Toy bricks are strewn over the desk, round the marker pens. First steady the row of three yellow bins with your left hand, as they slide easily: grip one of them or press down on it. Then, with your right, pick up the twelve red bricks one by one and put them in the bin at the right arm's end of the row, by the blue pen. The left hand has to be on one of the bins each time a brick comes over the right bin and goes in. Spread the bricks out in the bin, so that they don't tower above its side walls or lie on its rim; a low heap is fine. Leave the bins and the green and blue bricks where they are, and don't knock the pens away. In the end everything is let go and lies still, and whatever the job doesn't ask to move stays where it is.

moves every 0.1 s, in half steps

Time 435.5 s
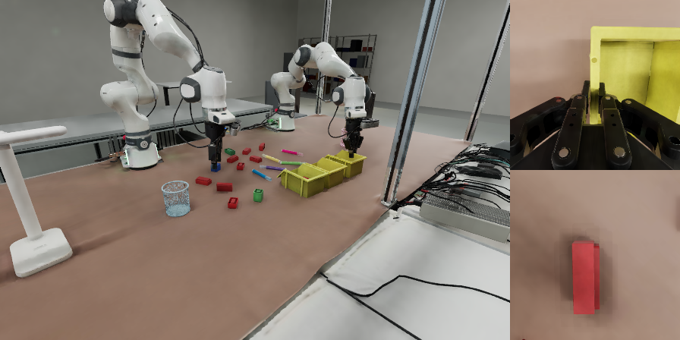C523 R464599493497600500495500400072e387461545 L619609548504599484421493439010e587501667

R518494498500510494500
R520494498500508494500
R520494498500508494500
R518494498500506494500
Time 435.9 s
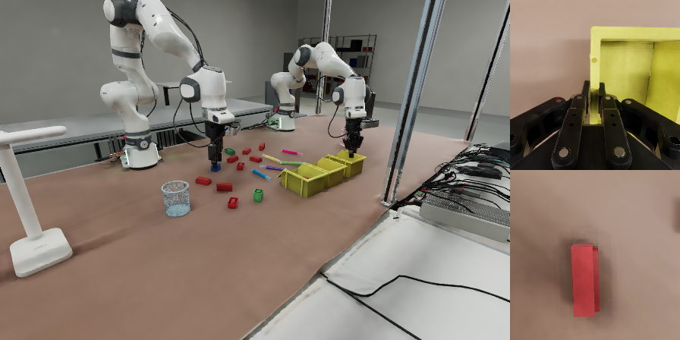C523 R465599493498600500492500400072e387461546 L619609548504599484421493439010e587501667

R515496499
R510498499
R506498498
R503498497
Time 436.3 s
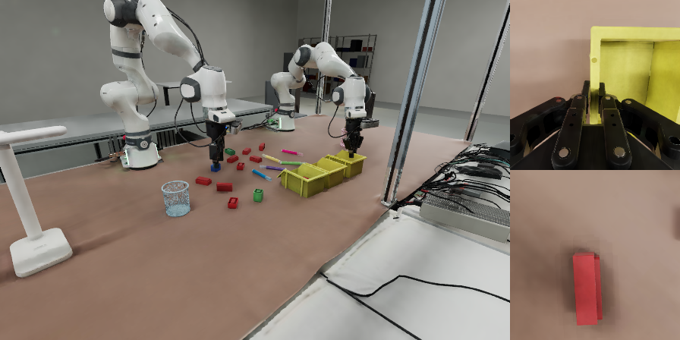C523 R466598493500600500491500400072e387461546 L619609548504599484421493439010e587501667

hold
hold
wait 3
R511520496
R523536493501498502500
